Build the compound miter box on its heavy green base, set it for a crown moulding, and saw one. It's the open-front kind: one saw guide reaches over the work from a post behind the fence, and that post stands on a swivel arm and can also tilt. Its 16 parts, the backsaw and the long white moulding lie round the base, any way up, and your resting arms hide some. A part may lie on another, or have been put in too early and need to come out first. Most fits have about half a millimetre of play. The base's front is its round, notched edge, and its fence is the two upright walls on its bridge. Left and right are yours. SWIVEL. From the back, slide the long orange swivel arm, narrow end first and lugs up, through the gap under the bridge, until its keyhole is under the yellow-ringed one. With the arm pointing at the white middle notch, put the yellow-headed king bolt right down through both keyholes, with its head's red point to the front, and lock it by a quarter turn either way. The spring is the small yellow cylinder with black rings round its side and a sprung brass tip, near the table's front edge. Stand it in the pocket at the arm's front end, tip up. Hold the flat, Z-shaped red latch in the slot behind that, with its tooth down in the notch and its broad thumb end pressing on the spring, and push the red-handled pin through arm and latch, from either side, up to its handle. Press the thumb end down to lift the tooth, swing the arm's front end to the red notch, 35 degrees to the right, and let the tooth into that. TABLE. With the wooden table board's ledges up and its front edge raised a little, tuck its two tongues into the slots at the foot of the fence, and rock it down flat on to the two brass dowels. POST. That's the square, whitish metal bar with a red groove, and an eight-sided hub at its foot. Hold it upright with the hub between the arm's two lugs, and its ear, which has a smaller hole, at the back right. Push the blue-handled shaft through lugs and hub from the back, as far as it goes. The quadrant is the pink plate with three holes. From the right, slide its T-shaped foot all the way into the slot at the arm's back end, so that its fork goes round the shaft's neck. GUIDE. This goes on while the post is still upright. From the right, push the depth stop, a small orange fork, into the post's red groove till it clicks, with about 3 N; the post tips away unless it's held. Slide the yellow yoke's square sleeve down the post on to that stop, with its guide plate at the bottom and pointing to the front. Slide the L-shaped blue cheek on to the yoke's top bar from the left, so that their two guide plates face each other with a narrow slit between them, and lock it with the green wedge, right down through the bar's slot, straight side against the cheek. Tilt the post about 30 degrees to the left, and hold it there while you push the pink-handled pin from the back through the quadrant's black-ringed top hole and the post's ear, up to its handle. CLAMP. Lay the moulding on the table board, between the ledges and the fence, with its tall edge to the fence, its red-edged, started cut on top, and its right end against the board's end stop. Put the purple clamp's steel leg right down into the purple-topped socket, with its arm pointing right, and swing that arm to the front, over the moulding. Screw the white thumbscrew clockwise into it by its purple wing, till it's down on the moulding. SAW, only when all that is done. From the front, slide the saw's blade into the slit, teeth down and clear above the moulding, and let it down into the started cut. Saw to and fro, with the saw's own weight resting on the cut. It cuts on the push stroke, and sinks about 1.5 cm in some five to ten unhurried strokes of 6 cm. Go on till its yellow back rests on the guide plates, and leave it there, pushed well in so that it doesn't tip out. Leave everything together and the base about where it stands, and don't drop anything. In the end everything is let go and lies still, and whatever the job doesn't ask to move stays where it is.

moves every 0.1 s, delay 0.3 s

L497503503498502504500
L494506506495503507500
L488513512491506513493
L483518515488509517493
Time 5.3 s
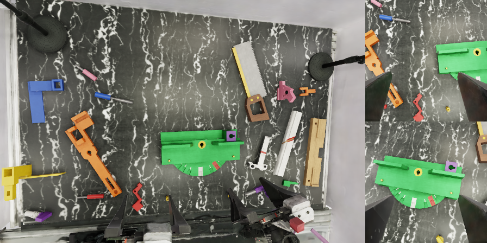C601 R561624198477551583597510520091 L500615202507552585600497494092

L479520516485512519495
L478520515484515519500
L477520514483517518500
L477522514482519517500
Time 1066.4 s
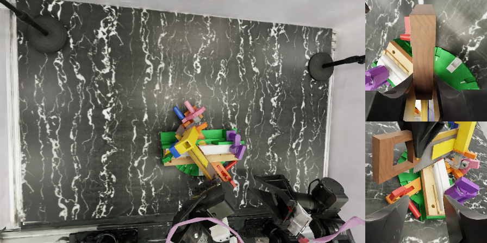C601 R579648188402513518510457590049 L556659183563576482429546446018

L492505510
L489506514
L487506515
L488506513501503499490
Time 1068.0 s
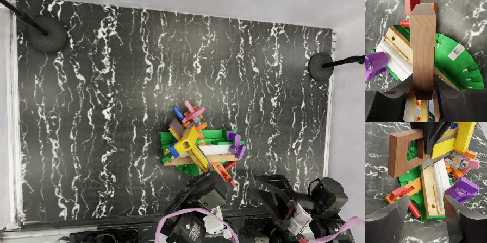C601 R579648188402513518510457590049 L550659191564575484431548445018

L500506503
L500506502
L500506502
L500506500
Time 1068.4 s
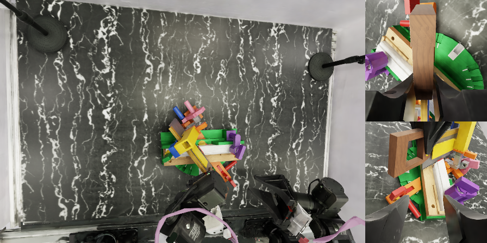C601 R579648188402513518510457590049 L550659191564575484431548446018

L500505500
L500505500
L500505500
L500505500
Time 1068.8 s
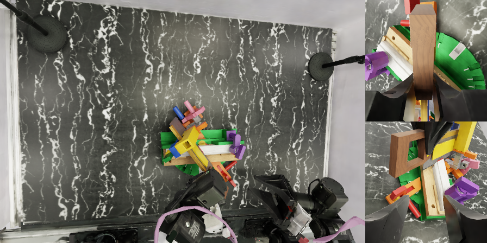C601 R579648188402513518510457590049 L550659192564575484431548446018

L500504500
L500504500
L500504500
L500504500
L500504500
L500504500
L506504491
L512503483
L518502474
L523502467499501501490
L525500462498502499490
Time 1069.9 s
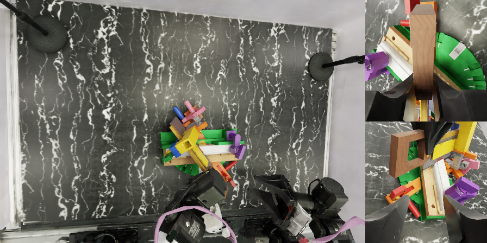C601 R579648188402513518510457590049 L550659192564575484431548446018

L527498458495504497490
L519497467494506495490
L507496481494505495490
L494495501495503495490
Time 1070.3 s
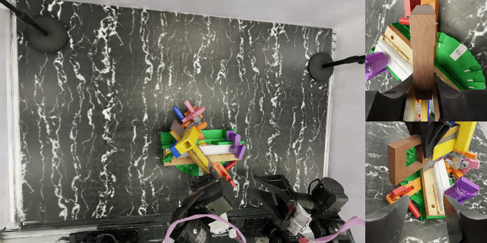C601 R579648188402513518510457590049 L554660189561579491430547445018

L488495509495503495490
L484496515497503497490
L480498521
L486500514
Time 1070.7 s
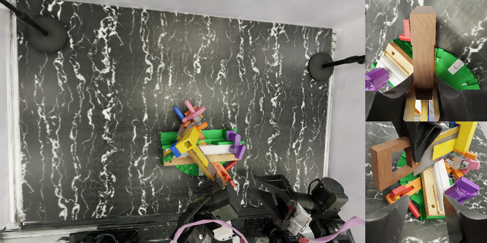C601 R579648188402513518510457590049 L556660185563576484430547446018

L493501506
L503501493502499502490
L511501484502498502490
L517501477502498502490
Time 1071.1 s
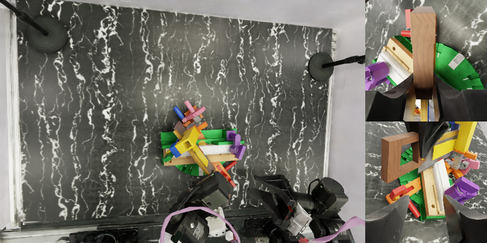C601 R579648188402513518510457590049 L553659188565573480430547447018

L521500470
L515499474
L510497479498503497490
L501495488496504496490
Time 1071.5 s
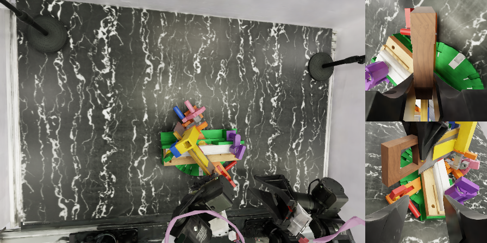C601 R579648188402513518510457590049 L554661188562577487430546445018

L494495497495504496490
L489495505495504496490
L485495510496505496490
L485496512498503498490
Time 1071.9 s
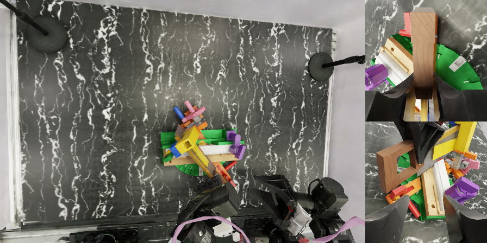C601 R579648188402513518510457590049 L555661187561578488430546446018

L486498513
L497500501
L506500490
L513500481502498502490
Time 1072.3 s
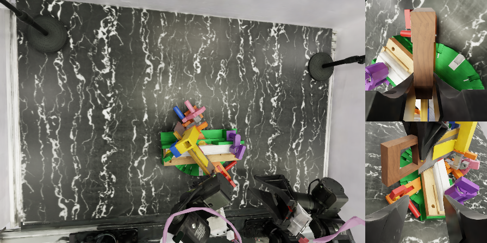C601 R579648188402513518510457590049 L553660189564574480430547447018

L518500474502498502490
L518499473
L517498471
L509496480496503496490
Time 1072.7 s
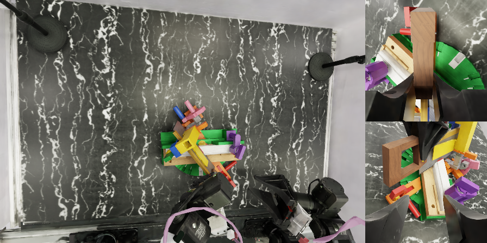C601 R579648188402513518510457590049 L554661189562577485430546446018

L500495492496503496490
L497494496496503496490
L494494500496503496490
L491495505497503497490
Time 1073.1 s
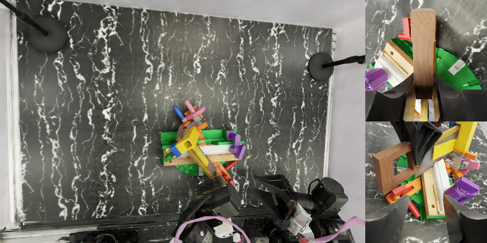C601 R579648188402513518510457590049 L556662186561578487429546446018

L489496508498502497490
L489497508
L489498510
L489499511
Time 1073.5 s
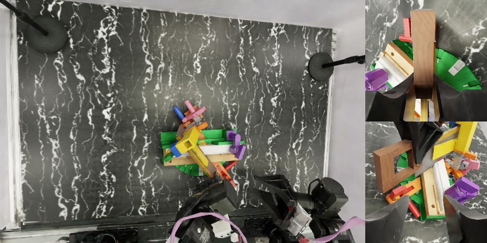C601 R579648188402513518510457590049 L555661186563575482429547447018

L488499512
L488499514502498502490
L488500515502498503490
L488500515502498503490
